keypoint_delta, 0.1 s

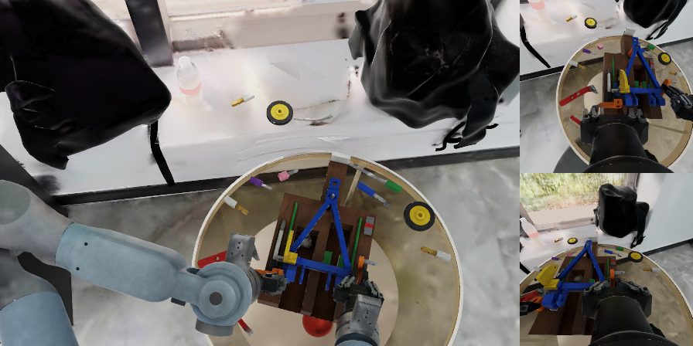R 206 1069 254, 19 66 73, 97 0 -26, 9. L 13 1065 236, 24 92 30, 95 -17 -24, 62. Camera 1232, 0 92 40, 100 0 0

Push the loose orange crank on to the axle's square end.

R500500500509500498491500502 L495496501474502509543493494
